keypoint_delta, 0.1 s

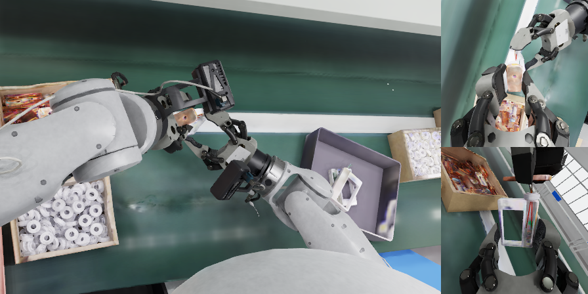R 244 714 251, -86 5 50, 35 -67 65, 60. L 198 652 236, 62 70 37, 42 10 -90, 23. Camera 840, 36 89 27, 93 -38 0

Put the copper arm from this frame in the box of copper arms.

R500500500514473526486527474 L490490495490499522510503481
